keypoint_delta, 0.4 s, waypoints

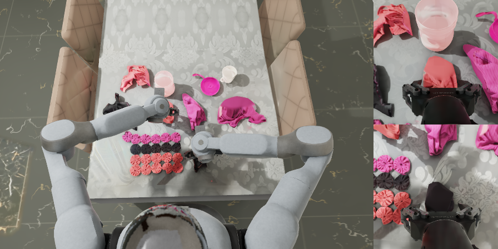R 45 1222 287, 0 100 8, 100 -1 9, 102. L -124 1220 508, 2 94 33, 100 0 -5, 102. Camera 1236, -1 94 34, 100 1 0

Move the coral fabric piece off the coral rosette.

R500500500509500501491500499 L500500499489501502510501500
